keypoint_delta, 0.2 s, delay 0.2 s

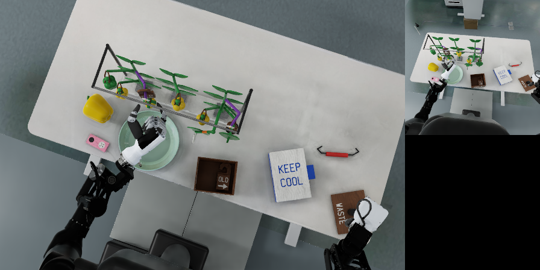R 485 1503 -47, -13 98 13, 71 0 70, 70, tips -27 103 191, -29 191 205, -38 125 157, -59 130 148, -79 136 140. L -159 1333 262, -9 -25 96, 99 2 10, 48, tips 9 108 197, 10 188 202, 23 127 151, 45 133 146, 66 138 140. Camera 1560, 0 99 13, 100 0 0

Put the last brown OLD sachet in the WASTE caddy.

R500500500497500497504500503t500501500i500500500 L500499506505501501493504500t500501500i500500500
